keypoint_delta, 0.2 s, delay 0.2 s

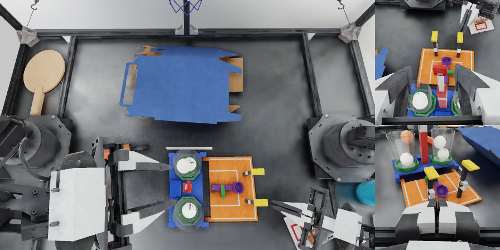R 222 605 -34, -86 38 34, 36 -2 93, 0. L -35 359 9, 83 53 14, 13 7 -99, 45. Camera 688, -1 96 29, 100 1 0

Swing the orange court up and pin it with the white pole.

R500499500500500499500501499 L478549510505482468518488478
